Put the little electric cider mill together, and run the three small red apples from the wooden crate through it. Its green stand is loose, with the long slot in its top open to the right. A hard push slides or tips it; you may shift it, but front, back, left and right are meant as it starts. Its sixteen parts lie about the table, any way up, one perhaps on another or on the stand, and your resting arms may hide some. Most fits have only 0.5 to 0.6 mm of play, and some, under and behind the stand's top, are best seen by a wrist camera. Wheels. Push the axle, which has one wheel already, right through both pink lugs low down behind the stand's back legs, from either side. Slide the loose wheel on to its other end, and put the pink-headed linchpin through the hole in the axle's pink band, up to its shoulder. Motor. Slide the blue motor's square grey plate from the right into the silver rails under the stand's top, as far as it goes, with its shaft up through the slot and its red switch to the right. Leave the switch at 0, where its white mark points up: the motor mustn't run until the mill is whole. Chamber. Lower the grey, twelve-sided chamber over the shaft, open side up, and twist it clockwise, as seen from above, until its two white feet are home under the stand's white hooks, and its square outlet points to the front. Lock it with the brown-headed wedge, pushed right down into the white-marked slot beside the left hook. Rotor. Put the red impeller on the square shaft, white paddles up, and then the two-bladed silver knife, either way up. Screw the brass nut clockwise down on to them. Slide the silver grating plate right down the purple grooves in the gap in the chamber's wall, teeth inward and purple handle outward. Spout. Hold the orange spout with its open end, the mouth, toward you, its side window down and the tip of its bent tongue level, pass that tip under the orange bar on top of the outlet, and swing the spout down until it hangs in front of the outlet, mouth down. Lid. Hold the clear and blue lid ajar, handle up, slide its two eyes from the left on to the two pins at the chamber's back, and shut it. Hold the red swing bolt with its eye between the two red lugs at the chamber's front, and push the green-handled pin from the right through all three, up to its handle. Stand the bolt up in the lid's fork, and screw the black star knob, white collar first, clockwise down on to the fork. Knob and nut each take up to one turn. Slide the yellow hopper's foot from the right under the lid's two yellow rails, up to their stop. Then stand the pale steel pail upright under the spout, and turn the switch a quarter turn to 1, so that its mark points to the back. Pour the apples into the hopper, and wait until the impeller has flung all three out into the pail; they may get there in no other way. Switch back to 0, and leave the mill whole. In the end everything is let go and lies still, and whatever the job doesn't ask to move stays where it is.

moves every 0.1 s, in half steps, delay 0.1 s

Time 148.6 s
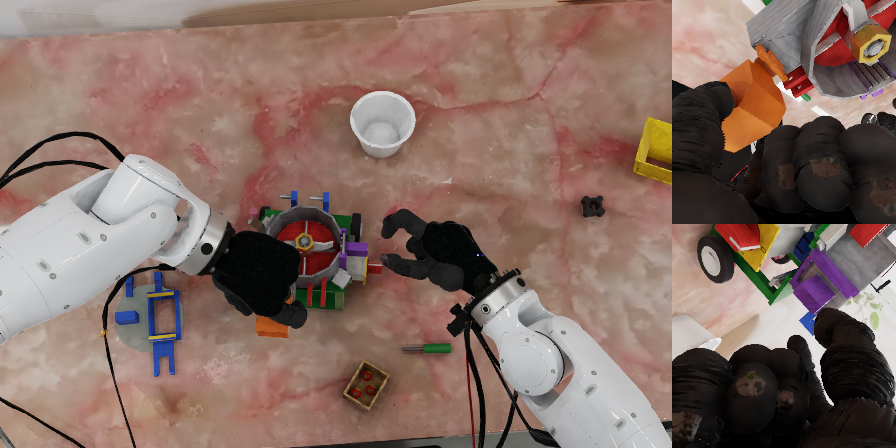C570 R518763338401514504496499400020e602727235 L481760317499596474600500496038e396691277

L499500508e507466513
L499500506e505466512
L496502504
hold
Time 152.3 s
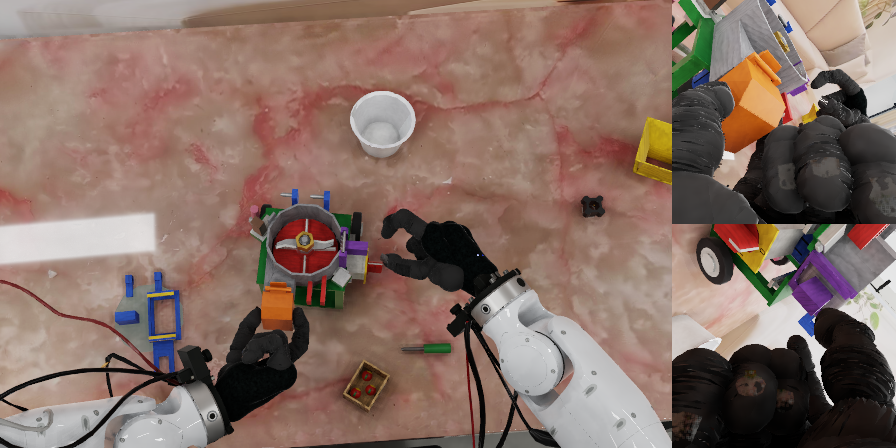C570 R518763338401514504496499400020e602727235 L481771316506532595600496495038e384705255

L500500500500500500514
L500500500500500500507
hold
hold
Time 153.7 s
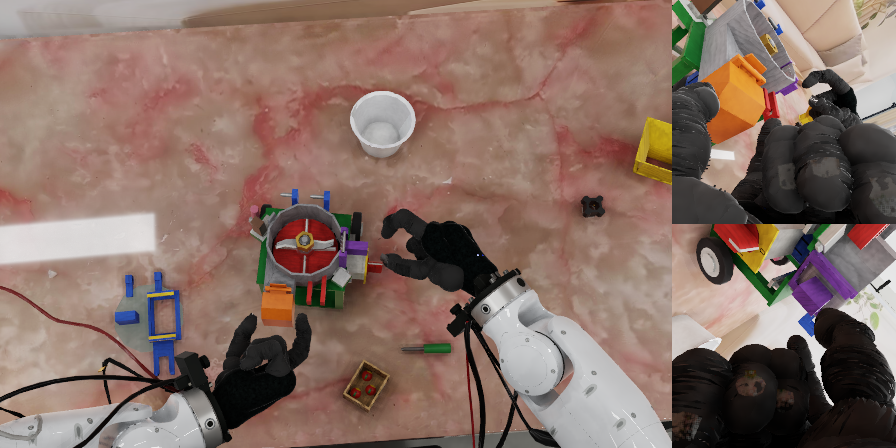C570 R518763338401514504496499400020e602727235 L481766312506532595600496495049e382702252

L467482483484498499500
L434488500472494499494
L407494506460492500494
L384502515454492502500
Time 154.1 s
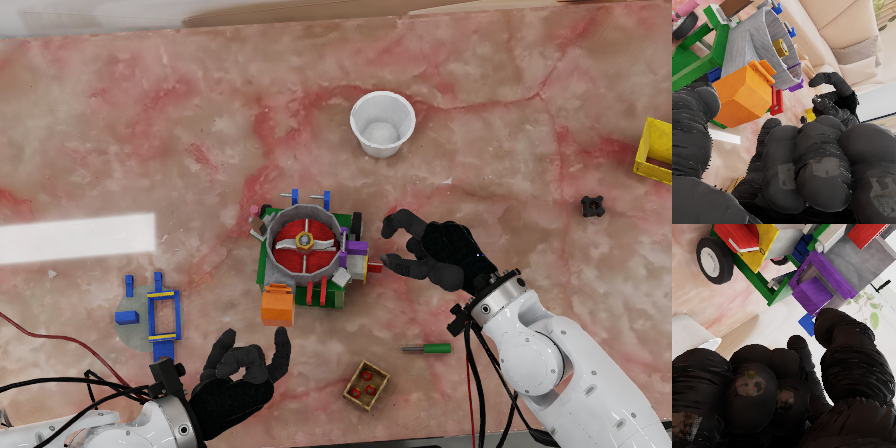C570 R518763338401514504496499400020e602727235 L472765308504548587600496498047e376694245

L374510520450490501500
L373534522452488502500
L379552523456490502500
L390566520460492502500
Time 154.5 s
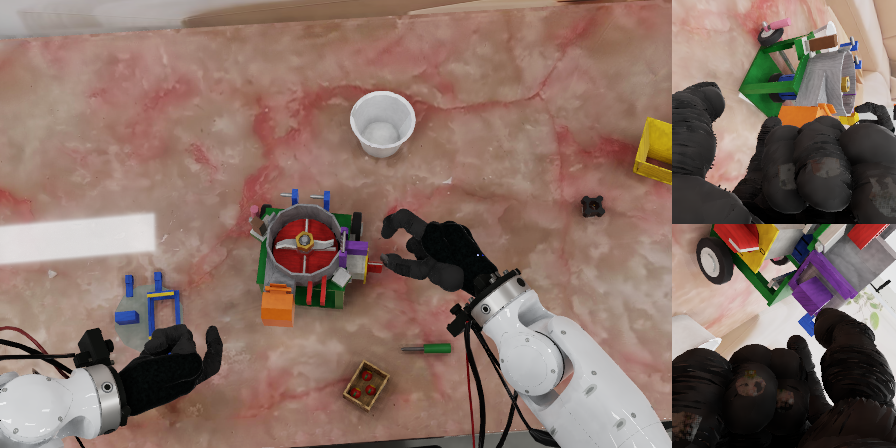C570 R518763338401514504496499400020e602727235 L449771310500577564600496505046e371685234

L396566521462492502500
L415562528474494504500
L426556539486496503500
L449542535
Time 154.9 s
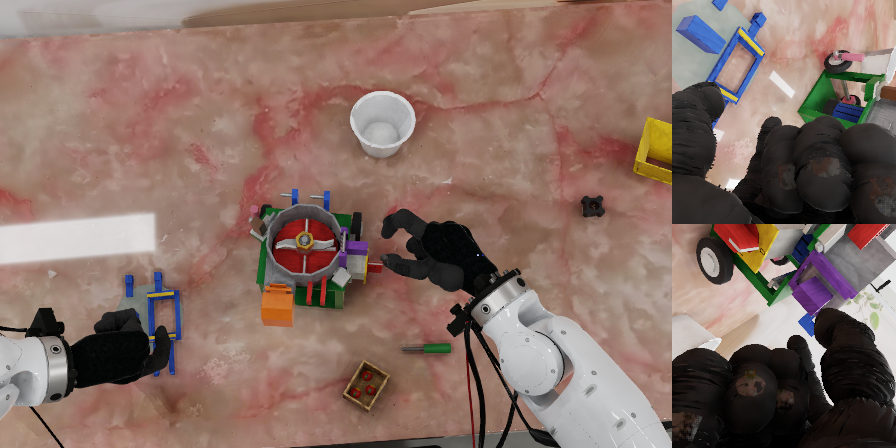C570 R518763338401514504496499400020e602727235 L430783314497590544600499510046e372685238

L461534529
L483518514
L493508505
hold
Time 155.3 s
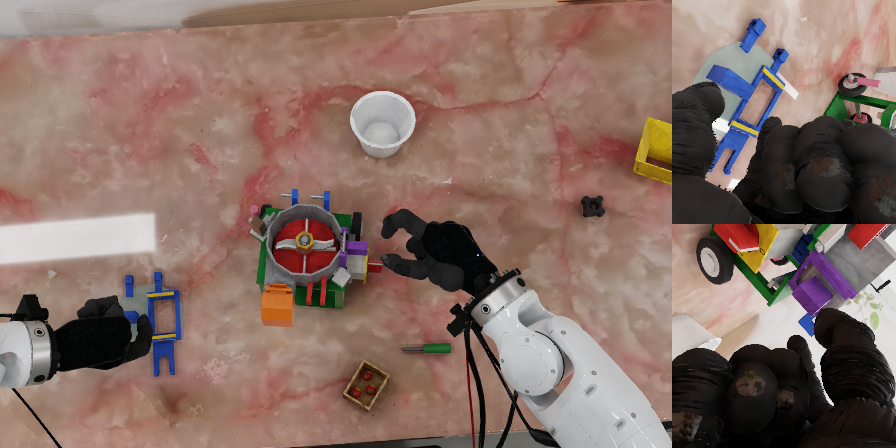C570 R518763338401514504496499400020e602727235 L424789318496590542599500510046e374688244

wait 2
L501524512
L498550524
L498552520
L497540512
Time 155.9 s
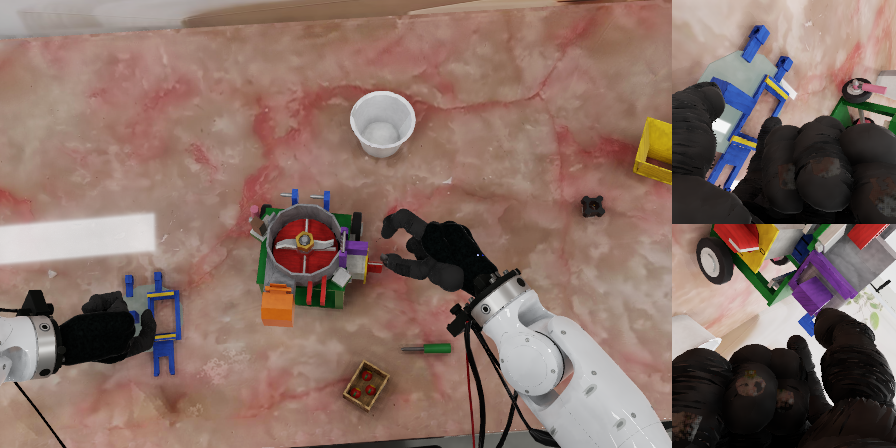C570 R518763338401514504496499400020e602727235 L424794322496590543599499511046e376691247

L498524504498500500492
L500514498498500500492
L500508496500500500494
L501506494
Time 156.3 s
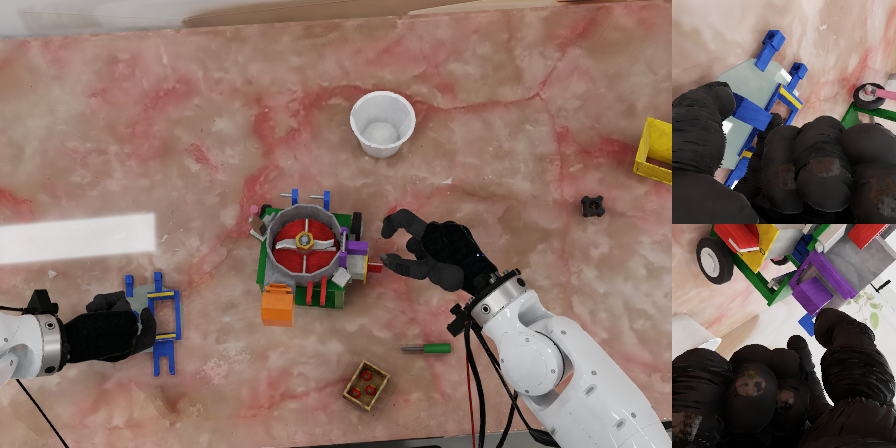C570 R518763338401514504496499400020e602727235 L424798323496591542599499510036e378694251

L498504496500500502484
L498502498500500502485
L500502498500500500494
L500502498500500500494
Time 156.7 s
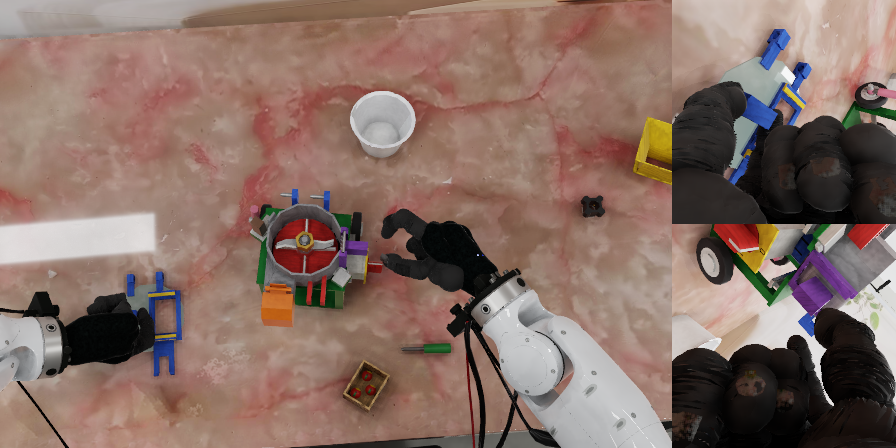C570 R518763338401514504496499400020e602727235 L424799322496591542599499511027e378694251

L500500500500500500494
L500474500498500500504
L498448500
L500438504
L501442506
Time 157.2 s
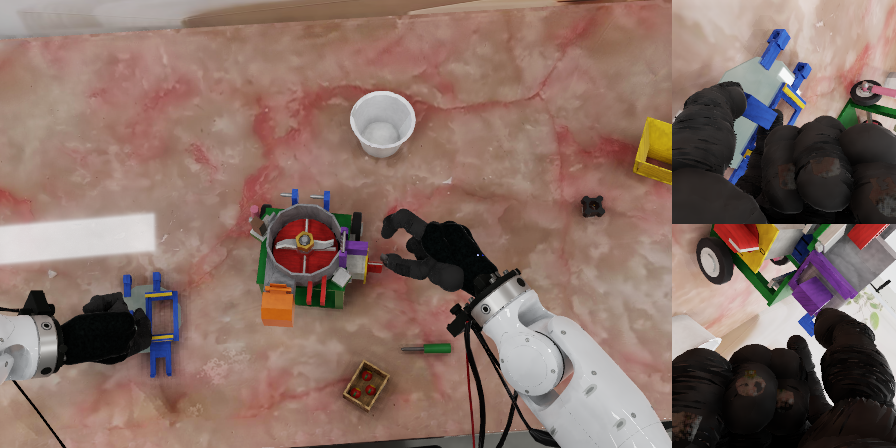C570 R518763338401514504496499400020e602727235 L424794321496591541599500511027e376691248

L502464504
L501484506
L502496504
L502496502
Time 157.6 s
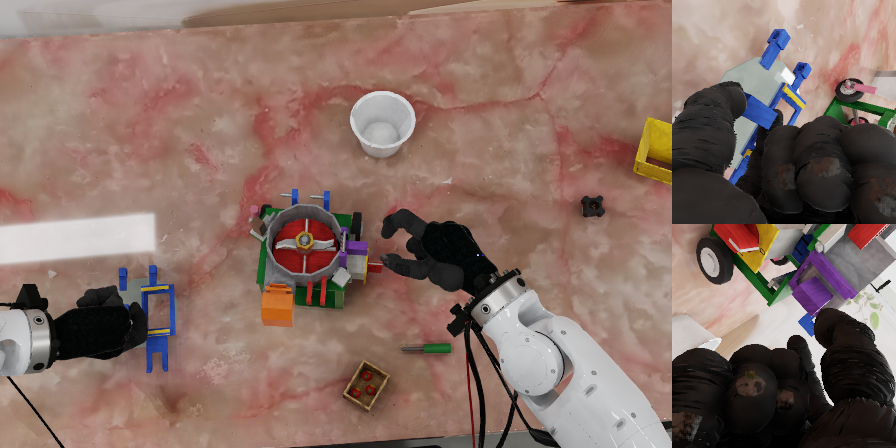C570 R518763338401514504496499400020e602727235 L424788322496591541599500511027e375688245

L502496502
L502496502
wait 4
R493490509483502506485 L513474507498502500500
R486478519467506511485 L529446513494502499500
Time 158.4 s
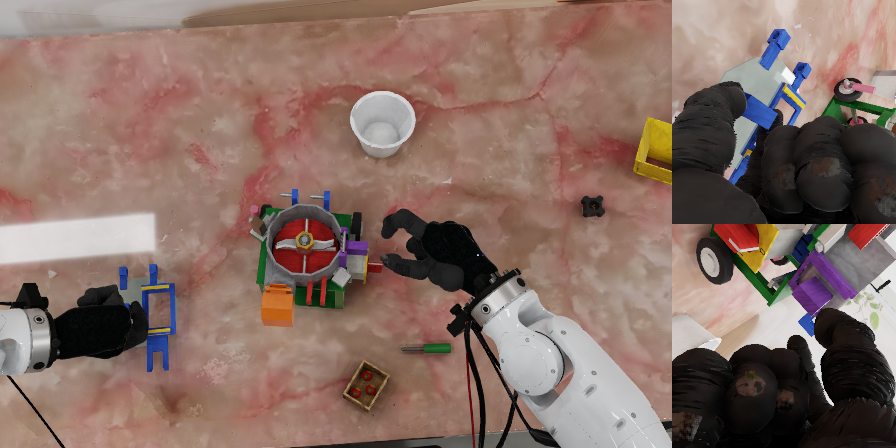C570 R518763339401513504496496400017e602727236 L424788322496591541599500510027e374688245

R481464530457510514488 L550408525492504499500
R477460534450512516500 L560386528490504499500
R473468536448512517500 L567374534492506499500
R470474537446512519500 L565374534492506499500
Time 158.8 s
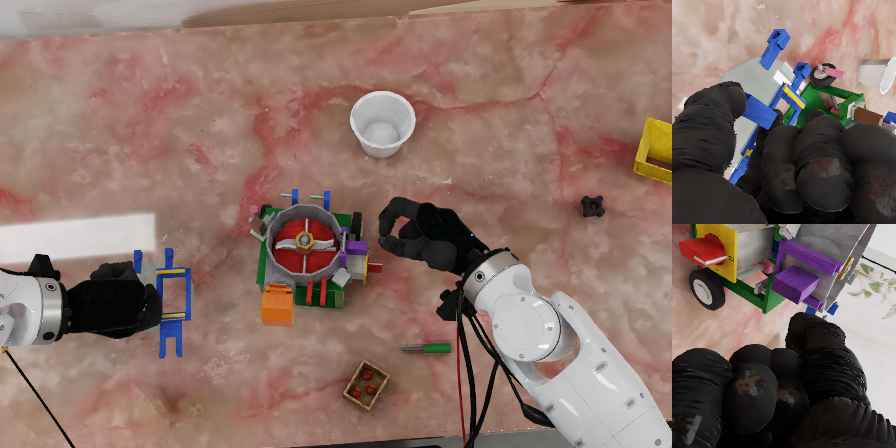C570 R515760343401506508490461408000e600729239 L433771325496594533600501508027e374683246

R470482541444512521500 L567378532492506499500
R472484544444514521500 L567382532490506499500
R472494544444514519500 L571408533490506499500
R472500544444514521500 L573430535490506499500e528496563
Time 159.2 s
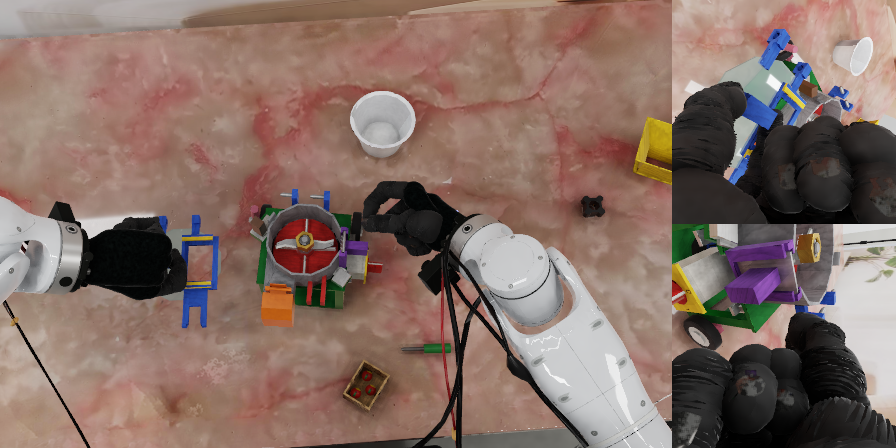C570 R510759349402498517490425434000e593733249 L446748330498597525600501505027e376679252

R472514544444514519500 L581472538486508501500e543506580
R474524542446512519500 L591498540482508498500
R473518532463508515500 L599528541478508500500
R474512524477506508500 L600542543478506500500
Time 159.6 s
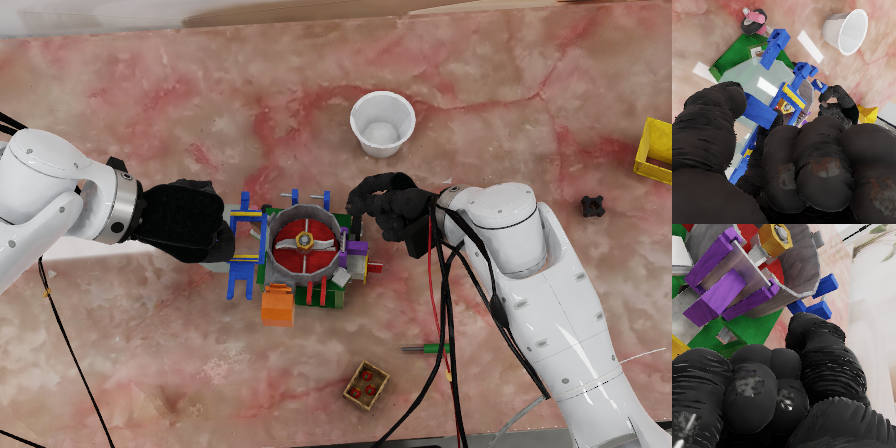C570 R505763356404494527497405468000e582735259 L462743338499599514600502499027e385679267

R473502514492504503500 L583542534484506501500
R475500508 L560536524488504501500
R484498503e507492511 L529532513492502501500
R492498501e517488512 L512534505e523498516
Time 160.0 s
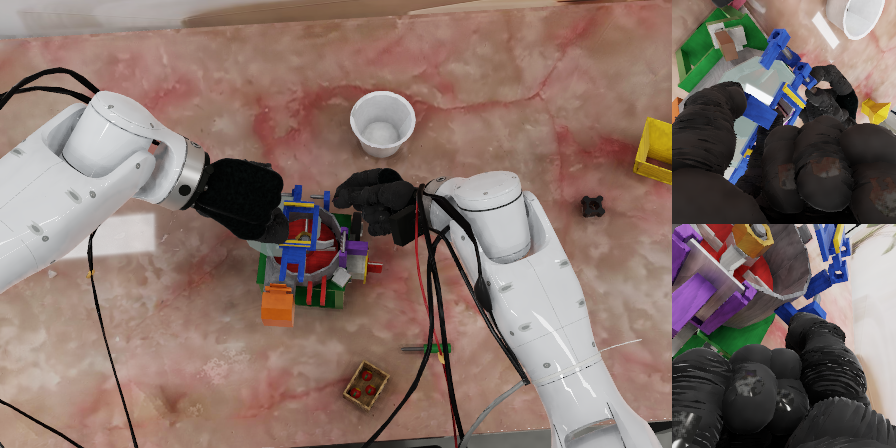C570 R501764358405493530499403475000e577736263 L477749344499600504600501495027e399682281

L500524500e509494507
L498510500
hold
hold
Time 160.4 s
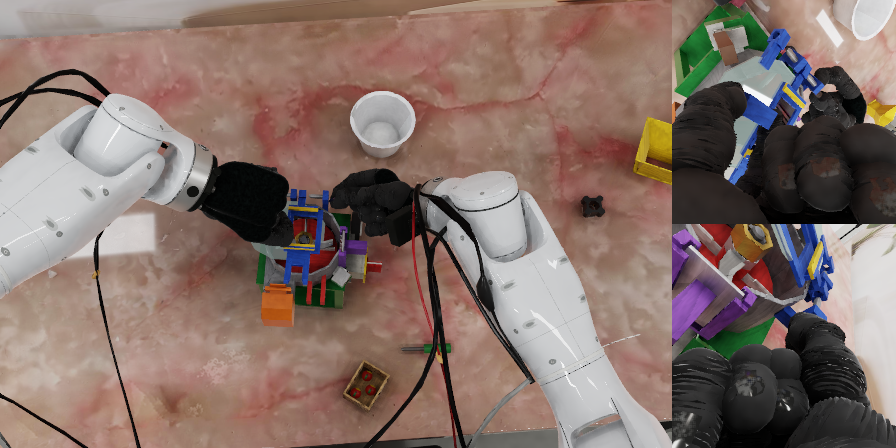C570 R500764358405494530498403475000e579735264 L478753344499600503600502495027e401682283

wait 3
L504500500498498496500
L506498499497498494500
L508500499
L508500499
L512502499
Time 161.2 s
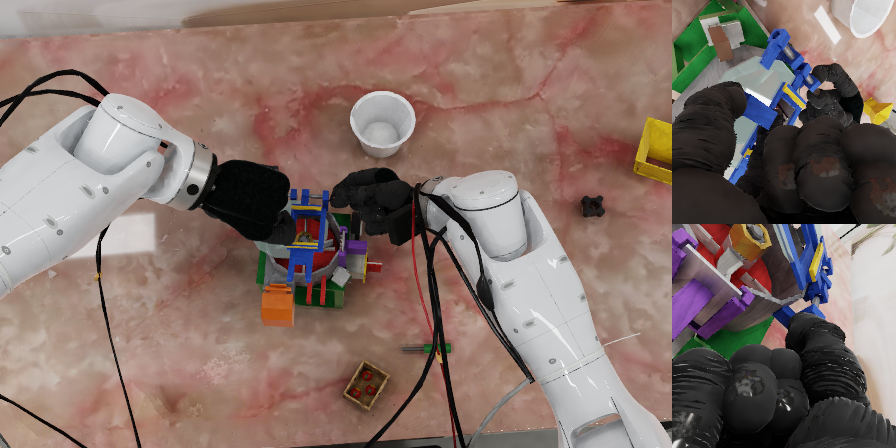C570 R500764358405494530498403474000e579735264 L479753344501600502600499496027e402682283

L514502497
L514500497e507486507
L512500499e507484507
L512500499
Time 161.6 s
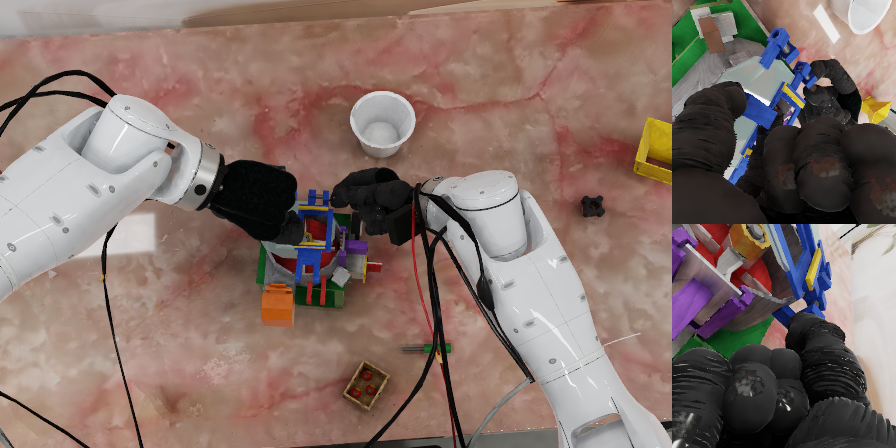C570 R500764358405494530498403474000e579735264 L481753344502600501600498496027e403681284

L512500499
L510500499
L506500499
L504500498
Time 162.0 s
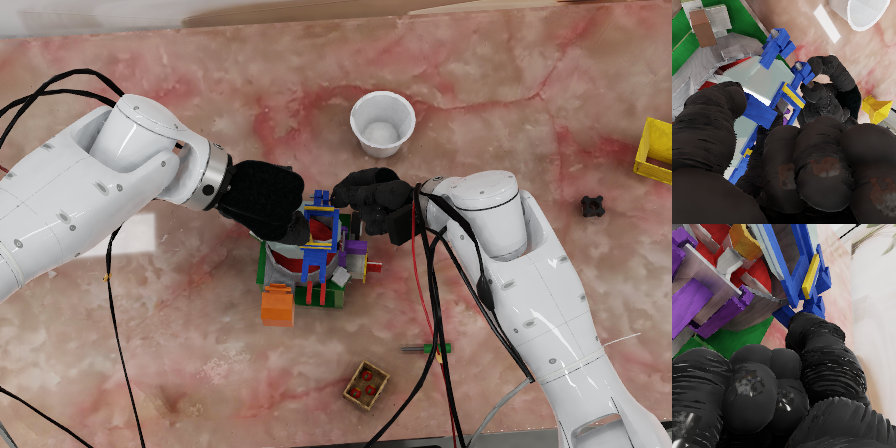C570 R500764358405494530498403474000e579735264 L483753344501600501600499496027e403681284

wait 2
R510498499 L500506496510500499500
R522496498 L499510492522500496500
R530484499 L497512490526500496500
R532474497 L497512490524500496500
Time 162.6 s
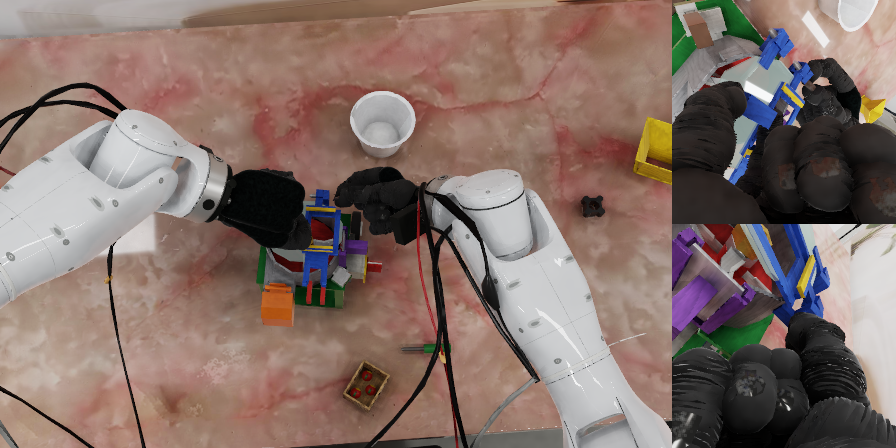C570 R502763358405494530498403474000e581734264 L483754343503599511600498496027e400681282

R528472497e538478503 L499514490524500496500
R524476498e540476506 L499514490526500498500
R518490502 L499514490524500498500
R508496501 L499514490522500498500
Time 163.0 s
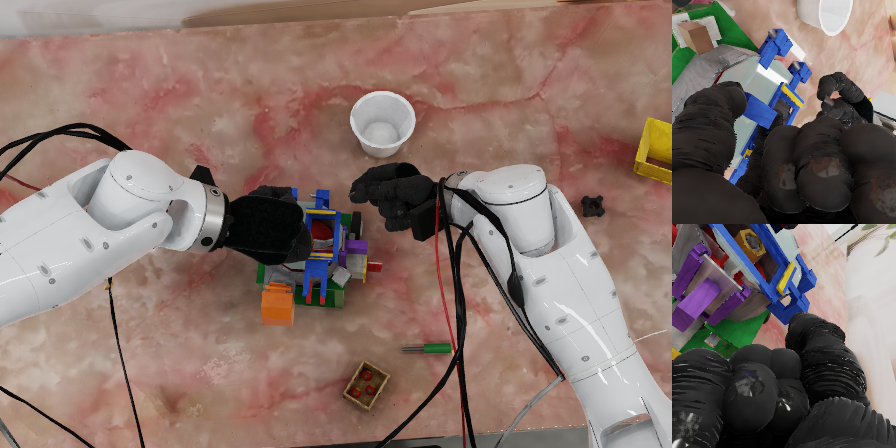C570 R507758358405493530499403474000e587731264 L483756342504595529600497495027e395683277

L499510494512500499500
Re510492505 L498506496
Re508492505 L498502498
hold
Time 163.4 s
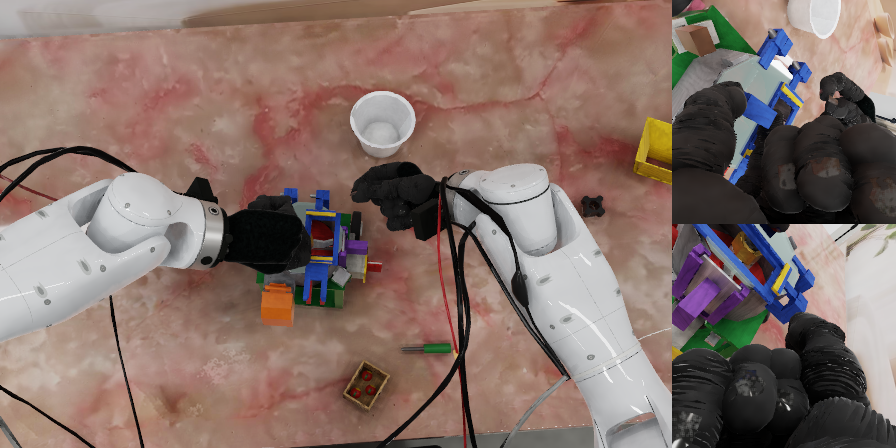C570 R507758358405493530499403475000e588730264 L483757341505593537600497495027e393684275

hold
hold
hold
hold
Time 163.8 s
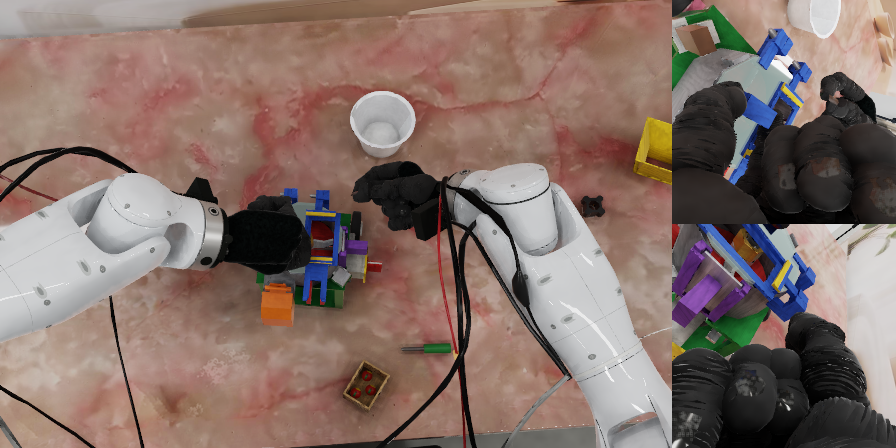C570 R508758358405494530498403474000e588730264 L483757341505593537600497495027e392684275

hold
hold
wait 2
R514500481513492493514 L500502500500500500514
R528500462528486484511 L500502500500500500507
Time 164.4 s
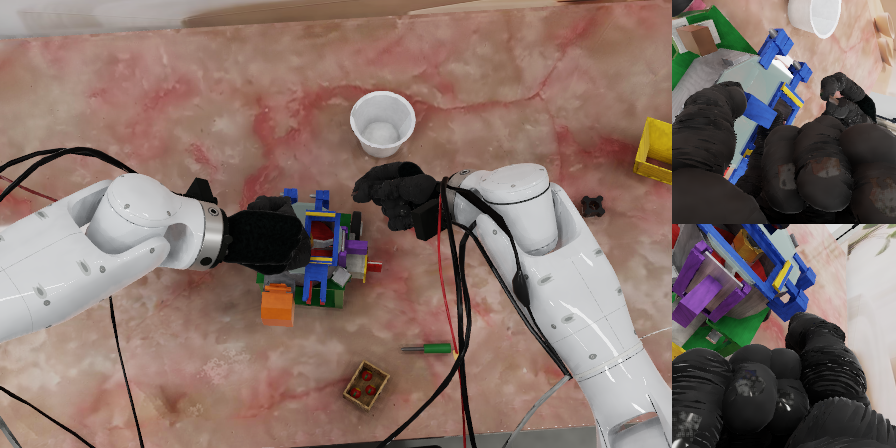C570 R508757358405494529498404472000e590729263 L483757341505593537600497495027e392684275

R544506440538480475524 L500498502500498500509
R549508424545478472517 L500494504502498500507
R554514417547476470512 L500486500500500500507
R554520417547476468500e582426435 L500476498
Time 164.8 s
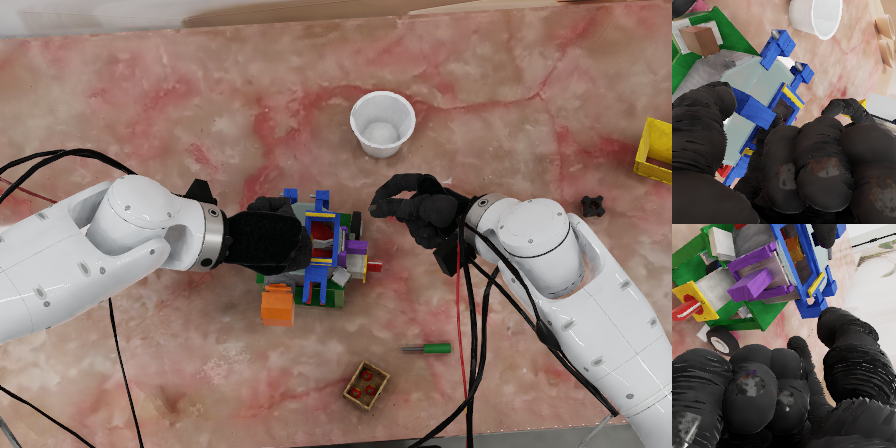C570 R516756348401502516489418444024e603722254 L483758341504593537600497496036e392684275

R556536417547476468500e572422438 L499458490
R556550415547476468500 L498444482
R554578413543476470500 L486460479502498498500
R552596414543476470500 L474480480502496498500
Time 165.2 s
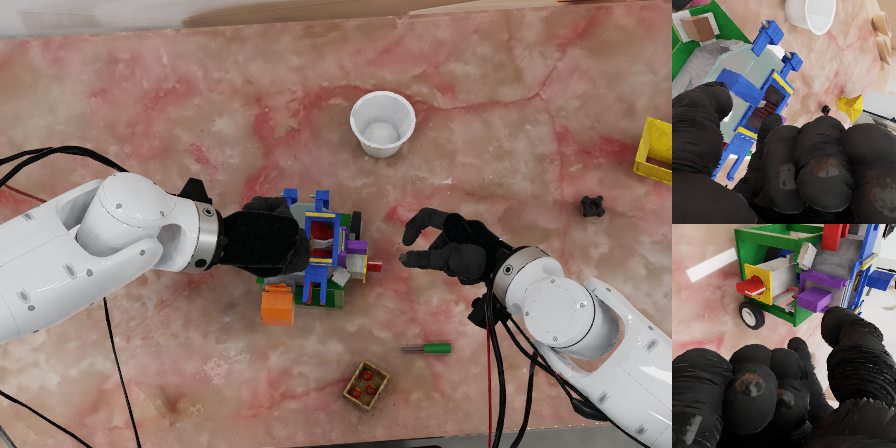C570 R526761334402520504486449415026e616709243 L482751338504593536600497496038e389681272

R554612417541478470500 L443512467498490498500
R556618417539480471500 L420528456498486498500
R549608424534482475500 L399542444496484498500
R544598432532484479500 L393544438496484496500
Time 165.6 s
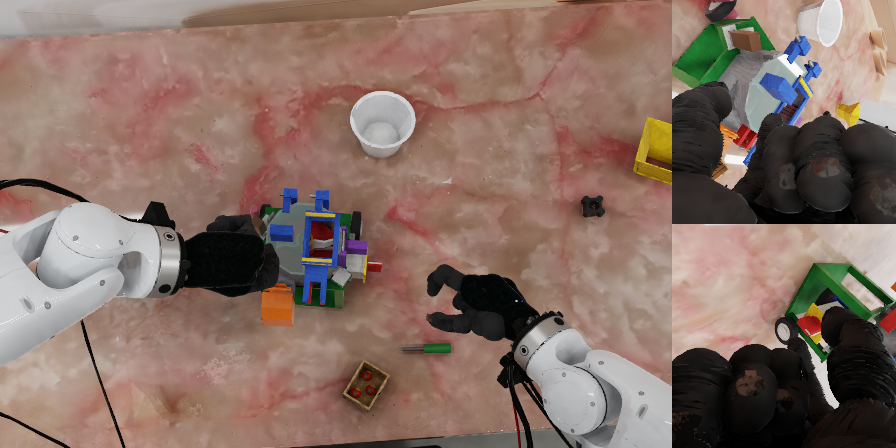C570 R536779320408540498494483402026e619704237 L470753331503593537600496503038e381681261

R531572451524490484500 L389546438494482495495
R523554464513494489500 L389548436494482497495
R510526483507496495500 L389546438496482498500
R505514492 L389546438494482495500
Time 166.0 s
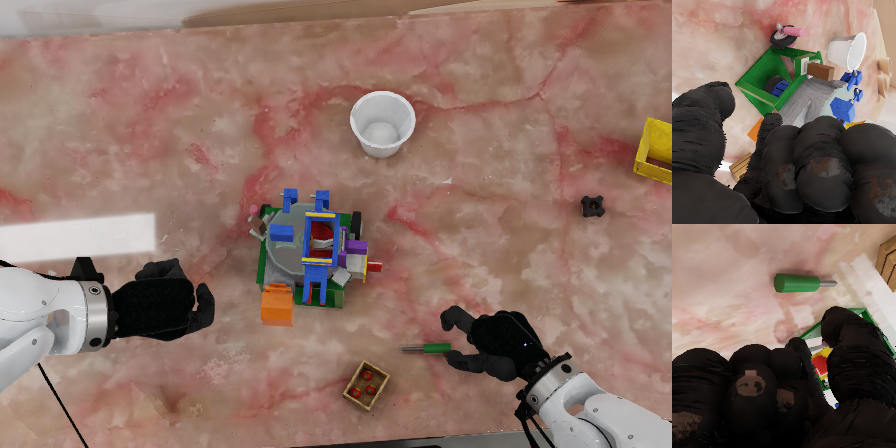C570 R542791312413550499501500400026e617707234 L448761320501594535599494514037e373681241

R500504498 L387546437494482495500
L385548439496480498500
L383550439496480500495
R498504498 L385550437494482497495
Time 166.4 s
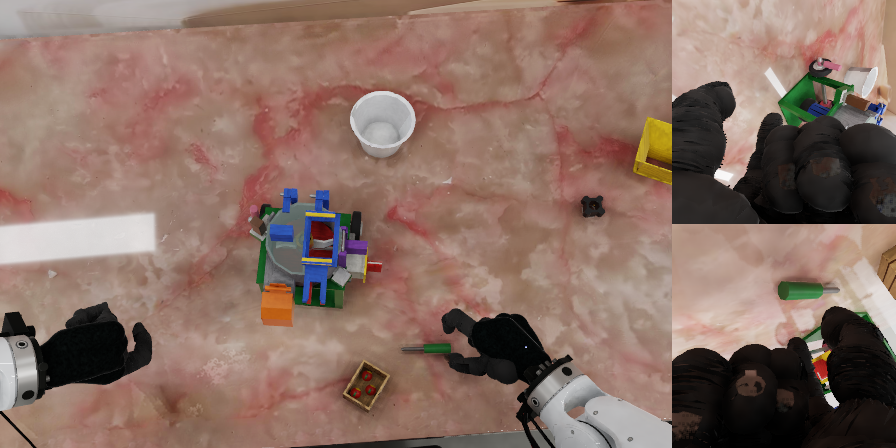C570 R542792311413550499501500400026e617707234 L426770308500594533596491526035e370679225

L383548437494482497500
L383548437494480497500
L383548439496480498500
L385548437496482500500
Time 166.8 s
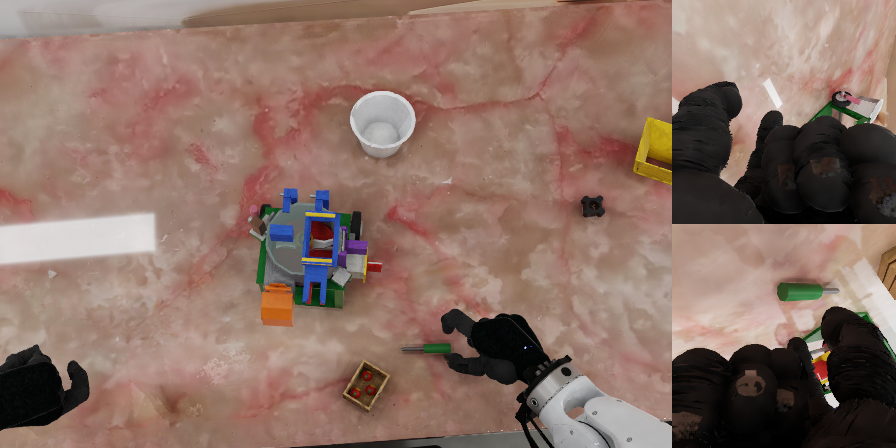C570 R542792311413550499501500400026e617708234 L404778296499595531592489538031e370678216

L398544446494484499495
L414540456494486499495
L429540485498492500500
L439542508
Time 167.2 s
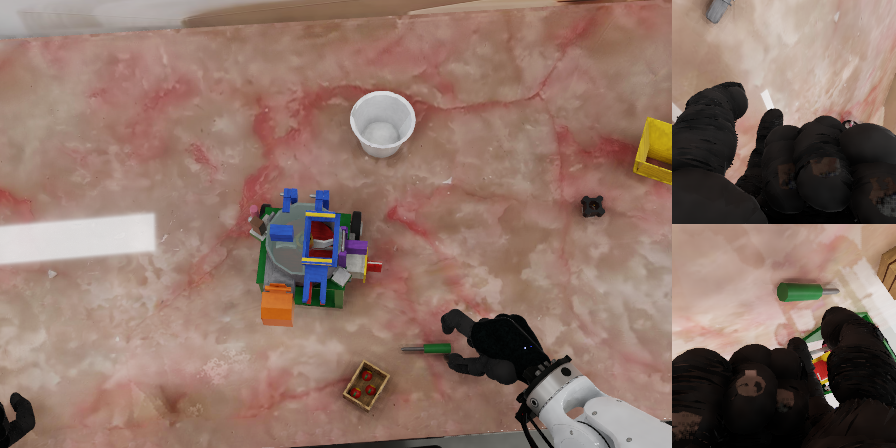C570 R542792311413550499501500400026e617708234 L386786287497596528587489547026e371678217

L454540522
L462536523
L479520512e502522518
L492508503e500512498
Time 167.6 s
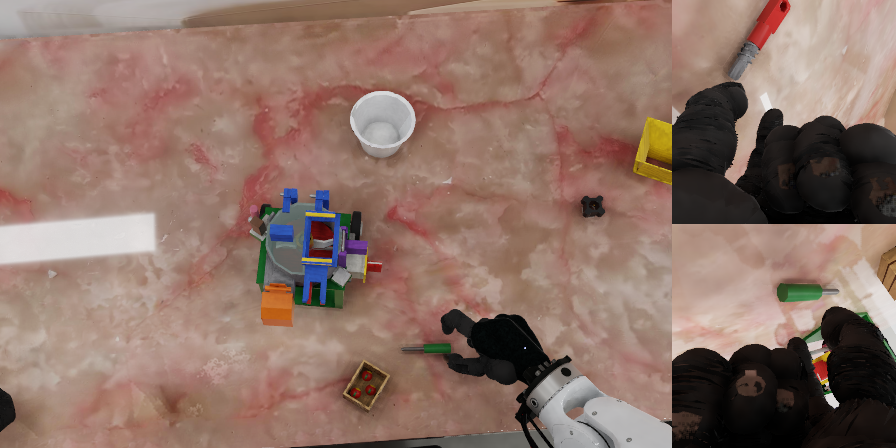C570 R542792311413550499501500400026e617708234 L377793290497596528587489548026e370683227

hold
hold
hold
hold
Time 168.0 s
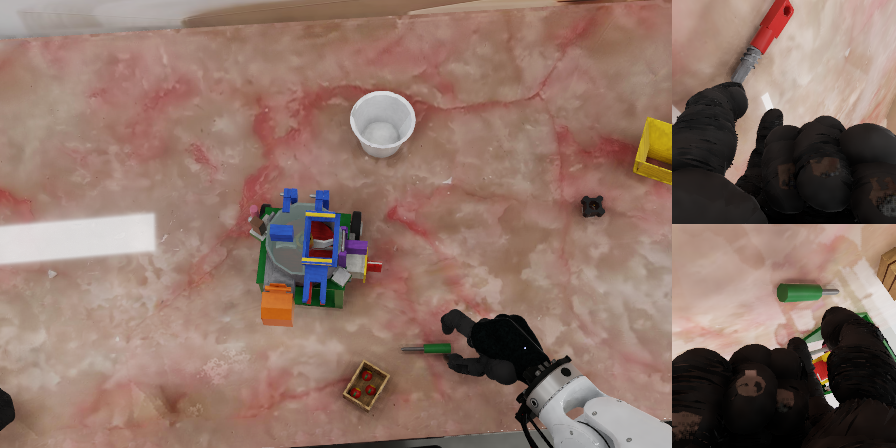C570 R542793311413550499501500400026e617708233 L377794290497596528587489548026e371685227

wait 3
R502528500 L497526510498496500500
R502556502500496500500 L494552522498492502500
R502552504 L500554518
R501534510 L499542508
R495512508502500500492 L500524500500500500492
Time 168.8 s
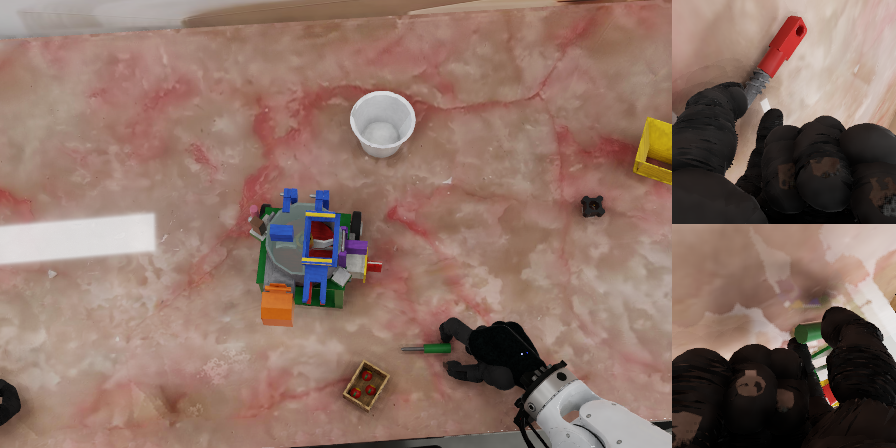C570 R542802310414550497503499400026e613714233 L376801294495596527585490551026e372690232

R491502505500500500492 L504514496500500500492
R492500501498500498493 L505510494500500500494
R492500497 L504508496
R494500497500500500488 L504506496500500500485
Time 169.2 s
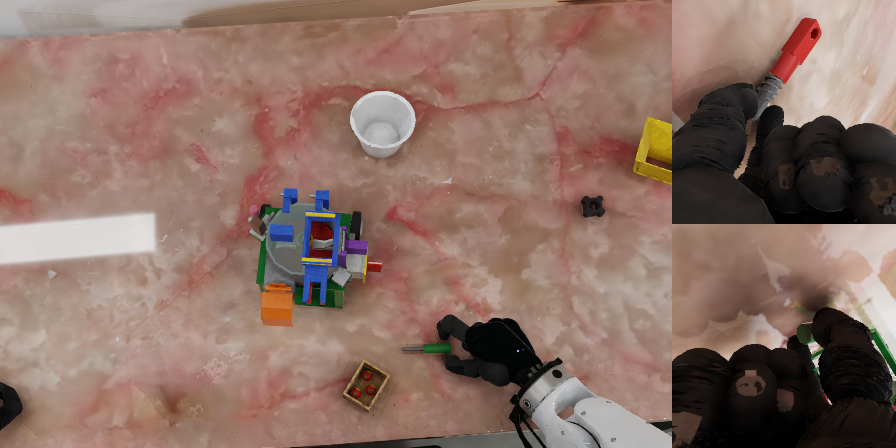C570 R541802312414550498503500400019e612715234 L376804293495596527586490551016e373692234

R498500498500500500490 L502502498500500500487
L504502500
hold
R502502498
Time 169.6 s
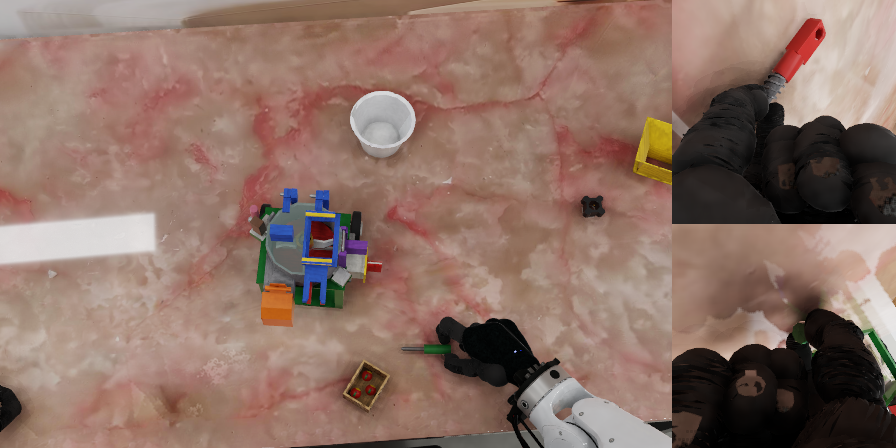C570 R540801312413550497503500400011e613715234 L376804293495596527586490551007e373692233

R502476498 L502474500
R502450498 L502448500
R502438500 L497438506
R502444502 L499442508
R502470500 L499466508
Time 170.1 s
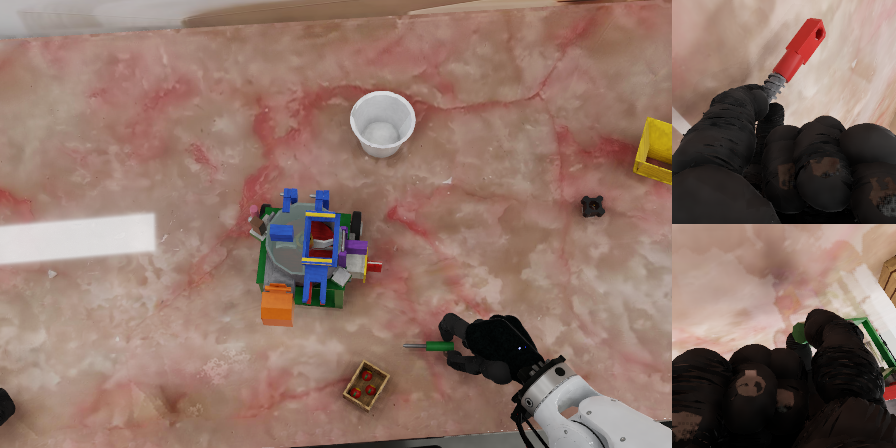C570 R540793311414550498502499400011e616709234 L377796292495596526586491551007e371686229

R500488500 L497486506
L500496504
R500496502 L502498504
R502496502 L500498502
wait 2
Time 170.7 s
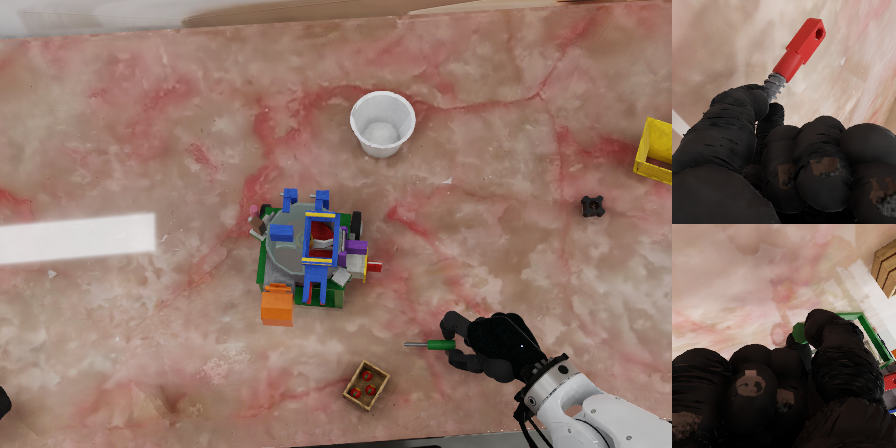C570 R540791311414551497503499400011e617707234 L376793293495596527586490551007e371684226

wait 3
R477484508504500500500 L528490503493494489496
R456466516510502501500 L558480507488488481496
R427442529516504501500 L595464513481482470496
R408428538520506504500 L619456513477478462496
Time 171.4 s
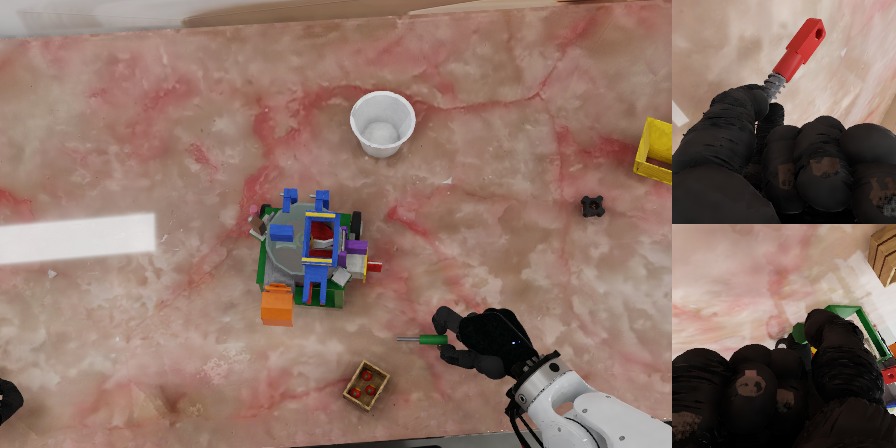C570 R536787313414552500502503400011e617708234 L384791293502598520581487557007e370683225

R404424537522504504500 L633450516476478458496
R411428534520504504500 L633452514474478457496
R432446524514504503500 L633452514476478460496
R450460518510502505500 L633452512476478460496
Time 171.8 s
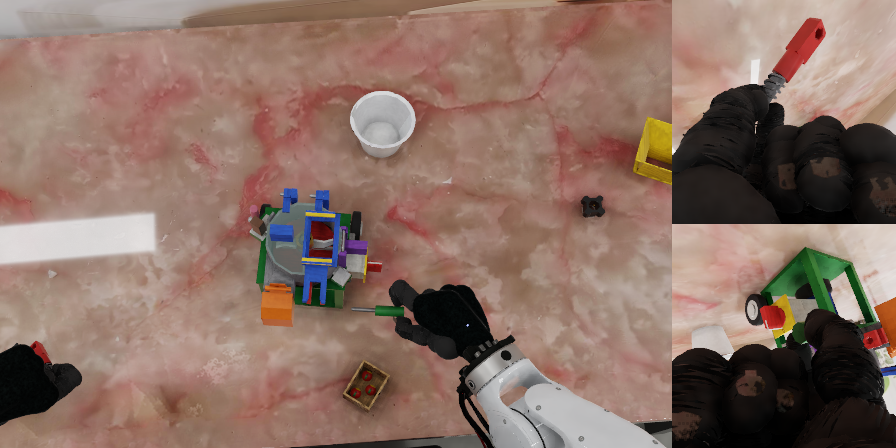C570 R519774320414551510498517401011e613714234 L409782296528596505564477573007e370681222

R475482510 L636452510474478457496
R489492505 L636454508474478457496
R496498502 L636454508474480457496
L636456506474480459496
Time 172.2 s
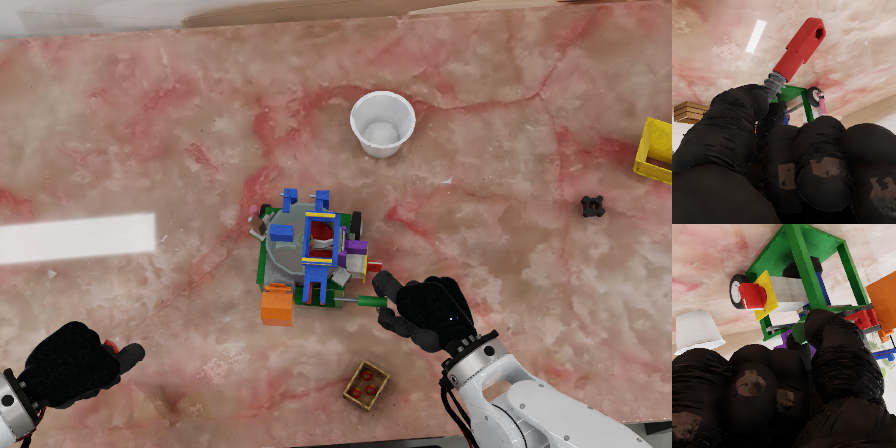C570 R515771321414549512497520402011e611717235 L435772299555583496542477588007e370682224

L636456506474478459496
L638456505474478457496
L638456505474480457496e512550541
L638456503472480457496e518562544
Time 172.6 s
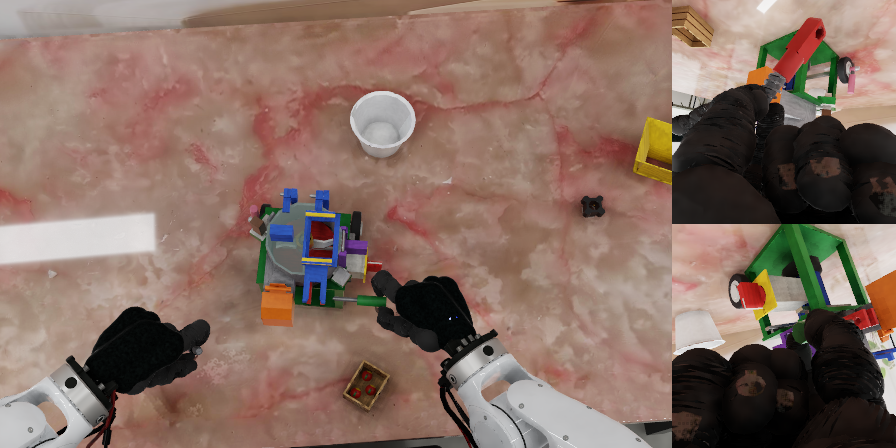C570 R515771322414549512497520402011e611717235 L461763302578562494520485597007e372687232

L634456502472478457496
L632458502474480459496
L610464504481486466496
L586472506484490474496
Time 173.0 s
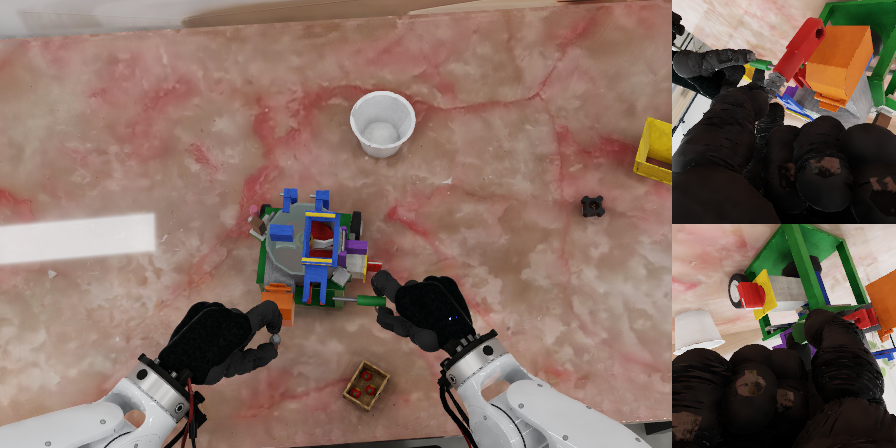C570 R515771322414549512497520402011e611717235 L486755305593537499502500600007e376699241

L550484525489492485496
L528488543495496489496
L507498555
L499500554e511512513
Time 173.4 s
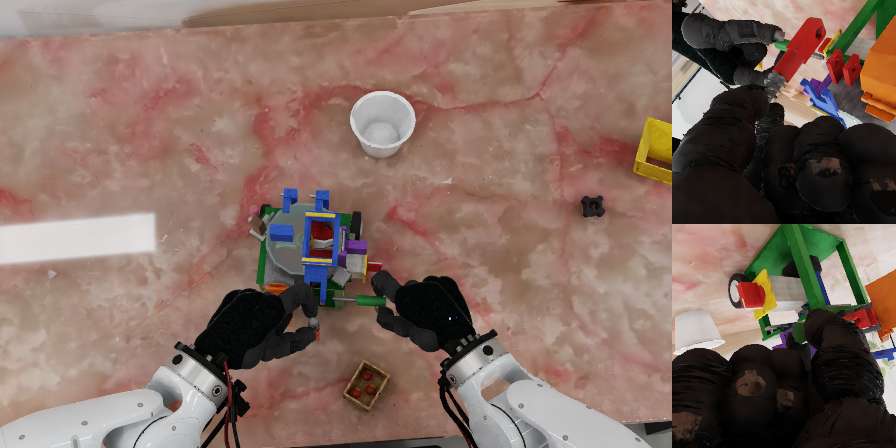C570 R515771322414549512497520402011e611717235 L495751310596527501497507600007e381706248

L497500534e506510503
L499502512
L502504498
L502504498
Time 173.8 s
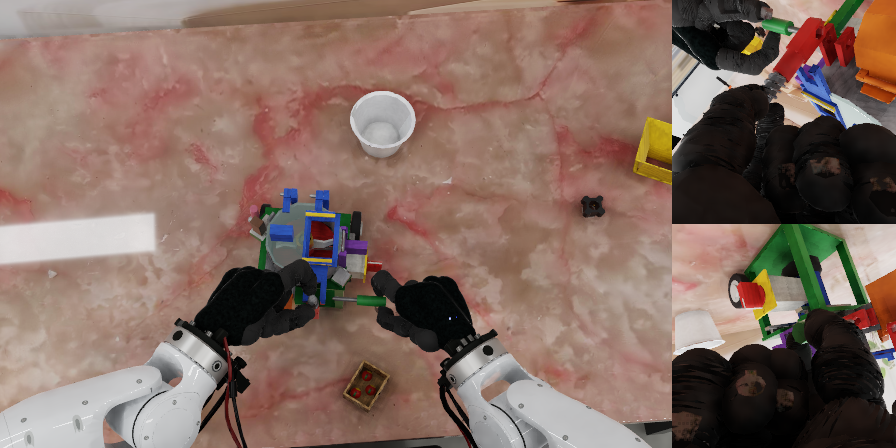C570 R515771322414549512497520402011e611717235 L495751316596527501497506600007e382707249

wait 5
L501498516498500502496
L501498532
L500492546498498502496
L500494546
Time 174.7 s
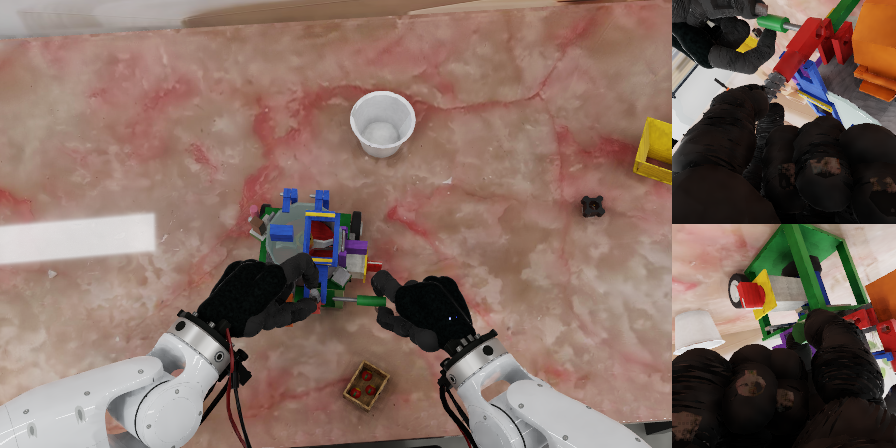C570 R515771322414549512497520402011e611717235 L495752319596528500497508600007e383707251

L499494528
L499496512
hold
hold
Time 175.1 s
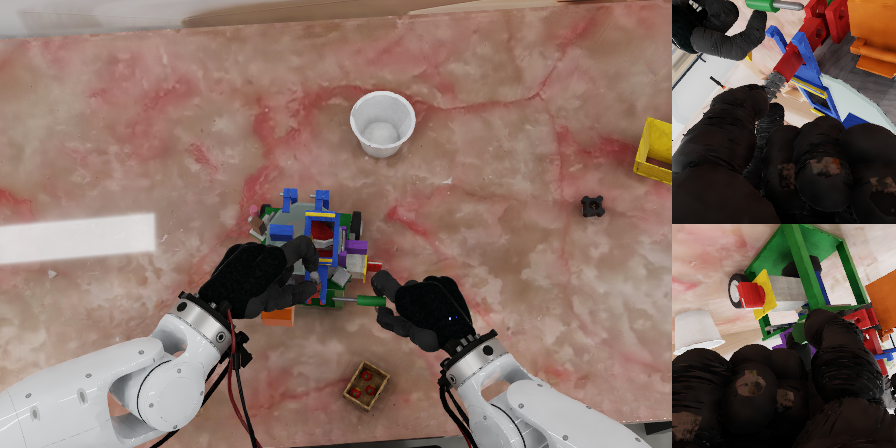C570 R515771322414549512497520402011e611717235 L495751324596528501497508600007e384707253

L500502502
L500508502
L500510500
L498512500
L498514500
L498518500
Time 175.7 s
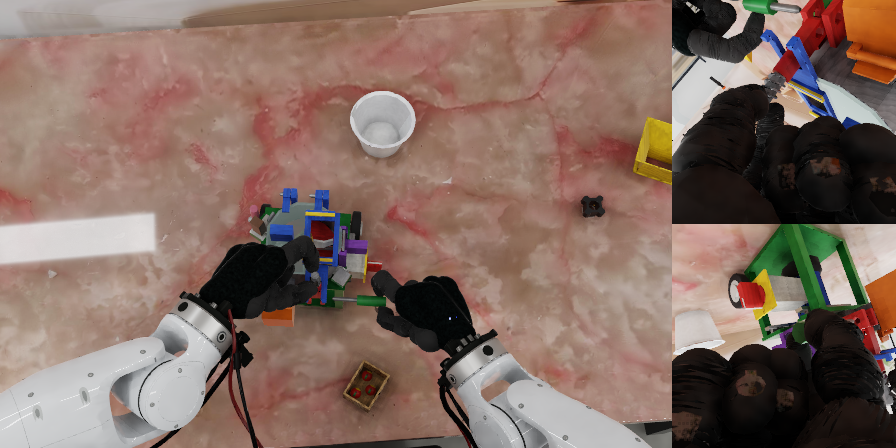C570 R515771322414549512497520402011e611717235 L495752324596528501497509600007e385708253

L498518500
L498514500
L498508500
L498504500
